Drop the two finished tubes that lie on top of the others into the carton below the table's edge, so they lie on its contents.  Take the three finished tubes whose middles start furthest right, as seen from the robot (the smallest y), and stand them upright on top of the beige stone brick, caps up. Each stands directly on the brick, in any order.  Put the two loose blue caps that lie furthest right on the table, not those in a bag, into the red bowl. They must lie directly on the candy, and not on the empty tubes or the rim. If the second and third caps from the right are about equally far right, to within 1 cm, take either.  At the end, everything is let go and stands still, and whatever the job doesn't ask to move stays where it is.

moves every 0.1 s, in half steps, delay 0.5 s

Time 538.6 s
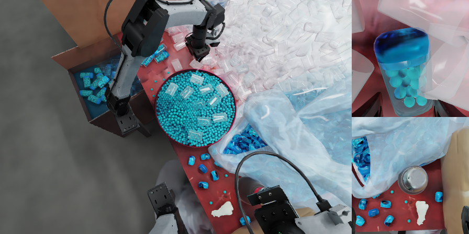C576 R561607222542588522547499412098 L523679366501600495549495413048

L503496504503500499490
L502496501500500500495
L502496501500500500495
L502494510504508497495
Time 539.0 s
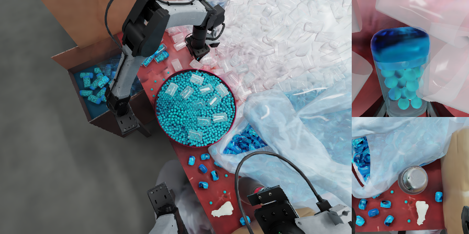C576 R561607222542588522547499412098 L522680366501600495549495413035

L502492517504516497505
L484494514503528499500
L469494513502536501500
L452496502501530503500
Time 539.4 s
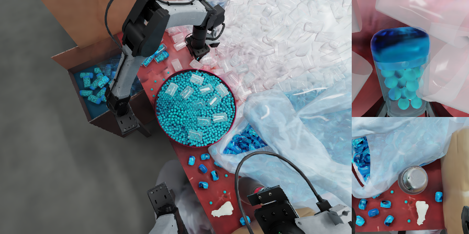C576 R561607222542588522547499412098 L522680366501600495549495413034

L438494489501522503500
L431494480501504503500
L431494480502488501500
L441494483504474502500
